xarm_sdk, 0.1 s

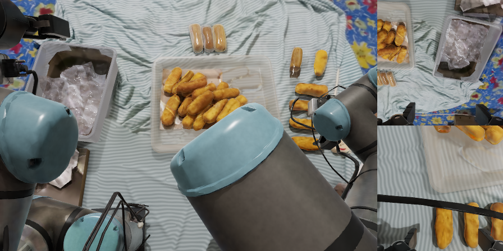R 286 -404 146, 0 1 -100, 99 -15 0, 87. L 373 273 490, 50 2 -86, -3 100 0, 88. Camera 35 12 908, 34 -3 -94, -3 -100 2
right.set_servo_cartesian([285.7, -403.9, 145.9, -179.7, -0.5, 81.6])
right.set_gripper_position(845)
left.set_servo_cartesian([373.3, 272.6, 489.8, 179.8, 30.3, -178.3])
left.set_gripper_position(850)

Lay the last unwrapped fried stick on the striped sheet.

right.set_servo_cartesian([285.8, -403.0, 156.6, -179.8, -0.5, 81.6])
right.set_gripper_position(850)
